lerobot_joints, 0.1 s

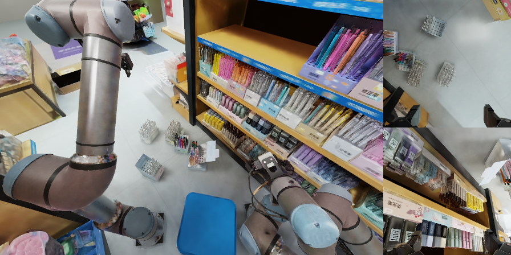R joints 127 -164 136 -113 -128 24, 150 -230 423, 86 -12 -50, 11 99 -5, 88. L joints 73 -88 44 -59 -82 -8, 484 339 643, 26 6 -96, 11 99 10, 87. Camera -129 68 966, 65 -4 -76, -9 -100 -3
{"right_j1.pos": 127.1, "right_j2.pos": -163.8, "right_j3.pos": 136.0, "right_j4.pos": -112.8, "right_j5.pos": -127.9, "right_j6.pos": 24.5, "right_grip.pos": 100, "left_j1.pos": 73.1, "left_j2.pos": -88.0, "left_j3.pos": 43.5, "left_j4.pos": -58.7, "left_j5.pos": -81.9, "left_j6.pos": -7.9, "left_grip.pos": 100}

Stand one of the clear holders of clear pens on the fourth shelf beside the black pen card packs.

{"right_j1.pos": 127.1, "right_j2.pos": -163.8, "right_j3.pos": 136.0, "right_j4.pos": -112.8, "right_j5.pos": -127.9, "right_j6.pos": 24.5, "right_grip.pos": 100, "left_j1.pos": 73.8, "left_j2.pos": -73.7, "left_j3.pos": 39.5, "left_j4.pos": -57.7, "left_j5.pos": -81.4, "left_j6.pos": -1.1, "left_grip.pos": 100}
